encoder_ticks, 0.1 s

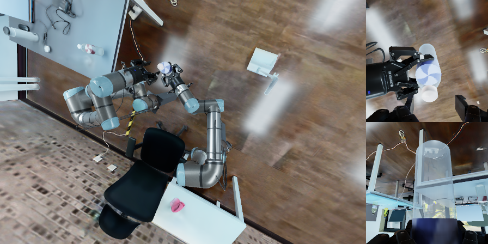R joints -234 -77 107 -183 -56 -16, 386 255 1073, 28 88 -38, -95 30 0, 63. L joints 45 -119 93 -85 -78 -27, 365 263 1207, 40 -12 -91, 28 96 0, 65. Camera 493 -72 1954, -36 7 -93, 49 -83 -25
-613,1171,3264,-31,1405,1869,63,2555,689,3106,1076,1157,1740,65

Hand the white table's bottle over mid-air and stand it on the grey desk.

-613,1171,3264,-31,1405,1869,23,2540,686,3103,1082,1159,1737,65
